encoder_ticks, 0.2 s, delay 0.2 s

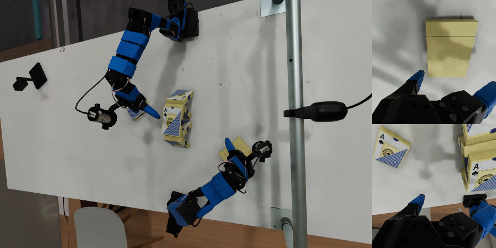R joints 23 12 -25 69 93, 92 -23 146, 18 52 -83, -95 32 -1, 85. L joints 41 47 -45 79 94, -214 109 39, -11 -10 -99, 67 -74 0, 84. Camera -251 -32 645, 36 7 -93, -93 -1 -36
2305,2185,1766,2835,3111,85,2519,2586,1537,2945,3119,84

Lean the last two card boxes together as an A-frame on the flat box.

2391,2224,1723,2842,2819,85,2519,2585,1525,2953,3117,85
